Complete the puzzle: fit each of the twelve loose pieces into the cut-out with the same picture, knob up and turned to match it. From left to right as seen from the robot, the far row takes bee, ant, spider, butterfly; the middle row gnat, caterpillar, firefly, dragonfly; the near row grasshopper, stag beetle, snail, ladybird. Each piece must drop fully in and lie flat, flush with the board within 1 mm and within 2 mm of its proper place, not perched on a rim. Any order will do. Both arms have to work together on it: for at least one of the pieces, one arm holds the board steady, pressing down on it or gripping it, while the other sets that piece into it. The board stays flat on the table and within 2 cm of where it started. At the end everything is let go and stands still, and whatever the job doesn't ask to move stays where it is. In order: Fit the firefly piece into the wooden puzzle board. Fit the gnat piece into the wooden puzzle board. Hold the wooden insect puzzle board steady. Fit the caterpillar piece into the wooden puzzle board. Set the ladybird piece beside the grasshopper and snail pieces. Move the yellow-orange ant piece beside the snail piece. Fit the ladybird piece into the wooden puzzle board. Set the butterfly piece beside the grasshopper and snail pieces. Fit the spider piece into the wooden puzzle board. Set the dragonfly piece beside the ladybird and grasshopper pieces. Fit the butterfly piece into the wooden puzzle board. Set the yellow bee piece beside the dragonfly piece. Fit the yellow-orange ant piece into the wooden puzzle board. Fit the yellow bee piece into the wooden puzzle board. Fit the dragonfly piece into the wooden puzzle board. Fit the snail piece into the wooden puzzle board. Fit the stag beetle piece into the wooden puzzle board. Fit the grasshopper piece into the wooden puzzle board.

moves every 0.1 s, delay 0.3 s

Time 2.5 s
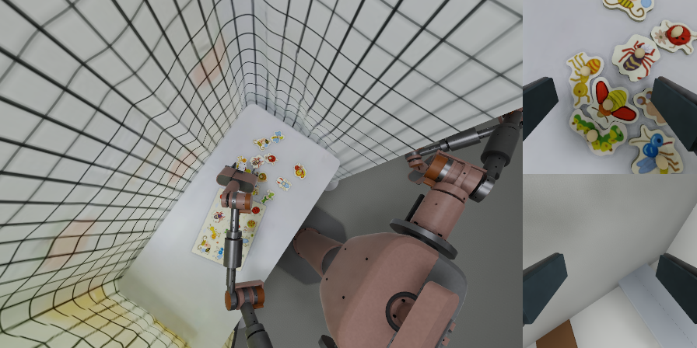C582 R703822296567574496560449561078e709714329 L483791298515586549596500471078e479736180

R503499498 L500503497
R502499498 L500503496
R502499499 L500502497
hold
hold
hold
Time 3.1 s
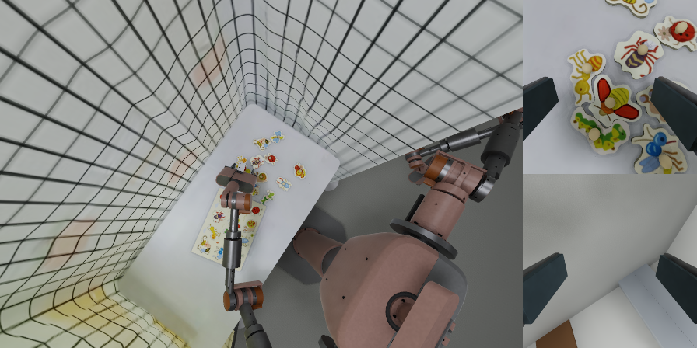C582 R703822295567574496560449562078e709714328 L482791297515586549596500471078e479736179

hold
L502505498
L503510496
L503511496
L502509497
L501505499
hold
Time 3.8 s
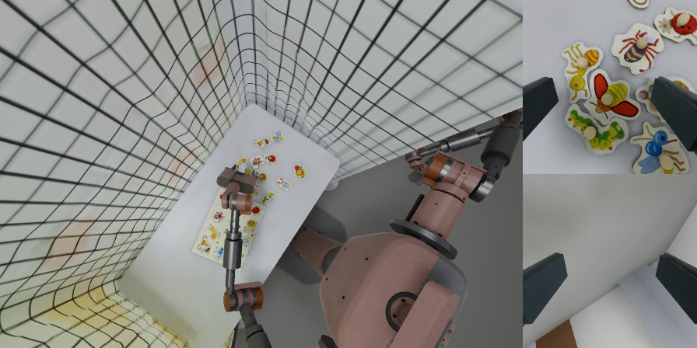C582 R704822295567574496560449562078e709714328 L483794296515586548596500471078e479737179

hold
hold
R496501495502500501500 L499507501500501500460
R493502490504499502500 L499514501500501500460
R483503480508501504500 L500511500500500500460
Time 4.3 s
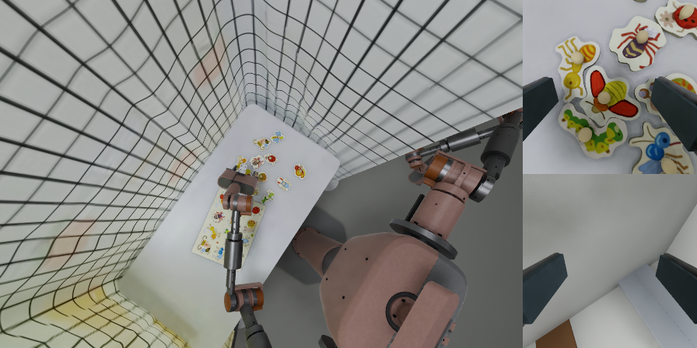C582 R704822295567574496560449562078e709716327 L483795296515586549596500471078e479738178

R473504472513503506500 L500506500500500500464
R458503466517509508500 L500502500500500500479
R448501463519514509500 L500501500500500500495
R434499463522522510500 L500497500
R426496466524529510500e473566435 L500493500
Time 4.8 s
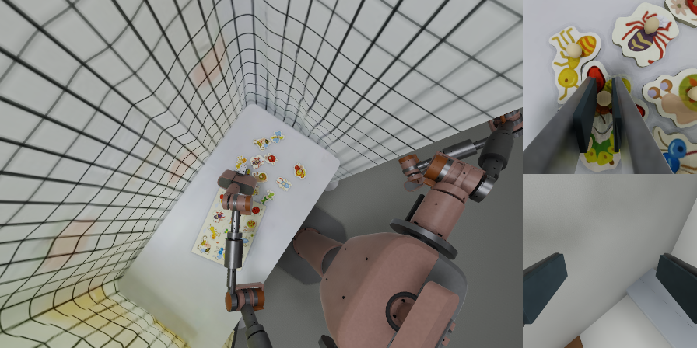C582 R695823286562578506566443549078e708725320 L483799296515586549596500471011e480739178

R417490469522534510500 L499485498
R412485472520537510500 L499478496
R412479479517539509500 L496483483
R411475483514540509500 L493491470
R410470488511542510500 L489496452500502500490
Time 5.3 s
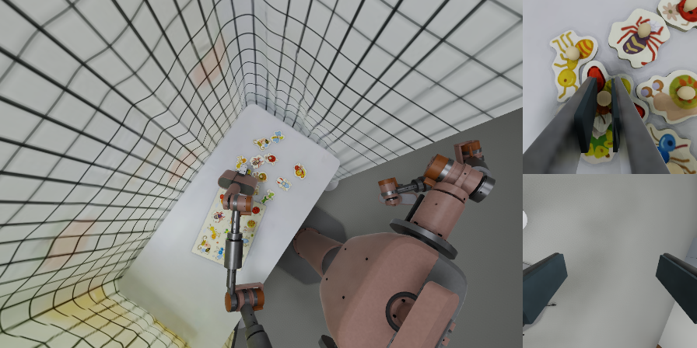C582 R661820270555583512583447485078e695756292 L483796295515586548596500470011e478739176

R411467492509542511500 L486499439
R413465499508542512500 L485500434500503500490
R413463503506542513500 L484502431e490526439
R413462508505541516500 L483502433500502500490e496524441
R413462512505539517500 L486500438
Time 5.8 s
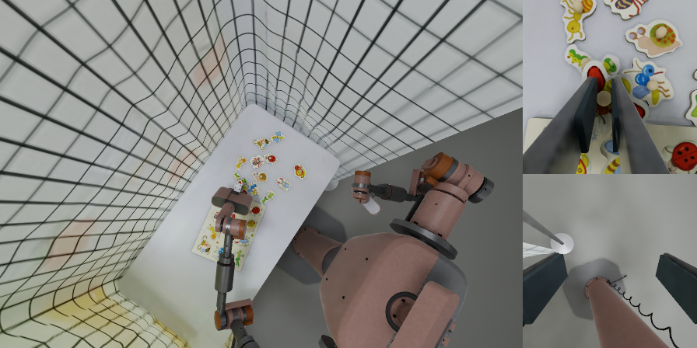C582 R616805263543590495551471419078e656777268 L478792274516586548595500468011e469746158

R415469521504534515500 L489503452
R414474528503530513500 L493504468500501500490
R420482538504526509500 L495508483
R425487545505522506500 L498511494
R439491550507518502500 L500508499
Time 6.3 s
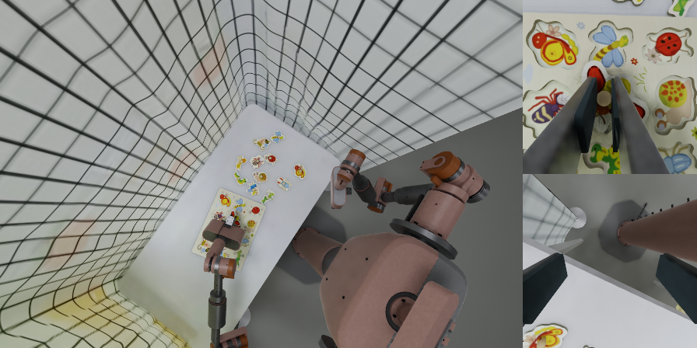C582 R573788270510598484489486402078e614776260 L472793244517586547594500465011e465755132

R451494553508515499500e457479516 L500505499
R470496544507512496500e468483511 L499502500
R485496532505510495500 Le504503502
R494498516503505497500 Le504503501
R499500504
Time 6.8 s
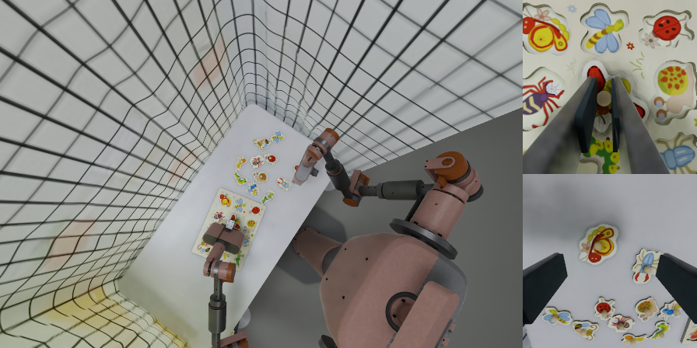C582 R539782297501600497453497412078e588766266 L472796241518586548593500464011e466756128

hold
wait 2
L502503501500501500490
L503506502500503500490
L502507501
L500506500
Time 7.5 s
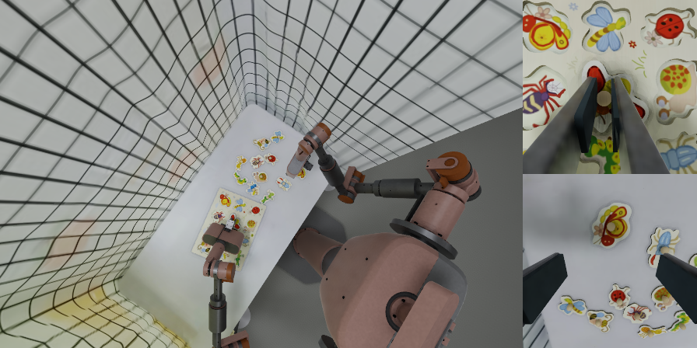C582 R537782300504600498449500414078e584764269 L471796241518586548593500464011e467757128

L500504500
hold
hold
hold
L501499499
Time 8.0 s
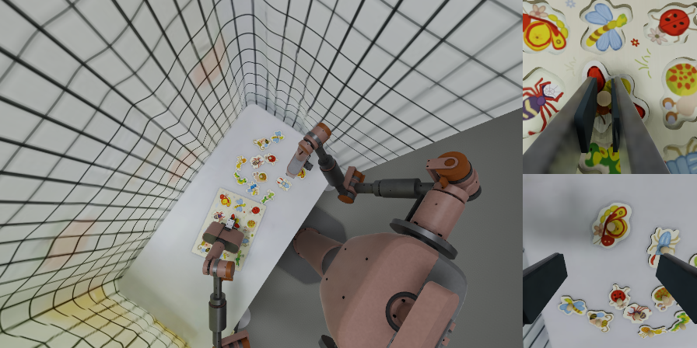C582 R537782300504600498449500414078e584764269 L471798242519586548593500463011e467757128

L501497499
L501499499
L501500500
L501502500
L500503500
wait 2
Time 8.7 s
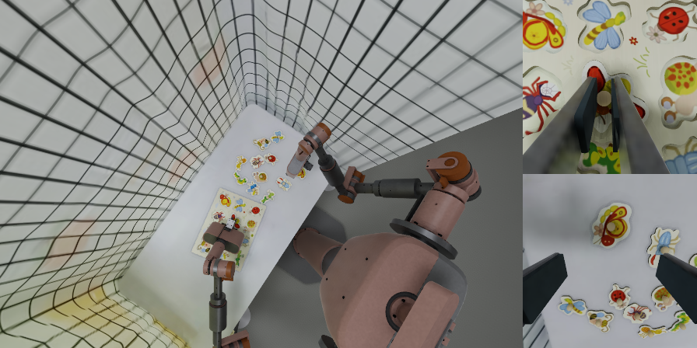C582 R537782300504600498449500414078e584764269 L472798242519586547593500463011e467757128

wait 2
L500497500500499500540
L500493500500499500540
L501486502500501500540
L502480504500502501529
L510485517498507502517
L517492528497512502500
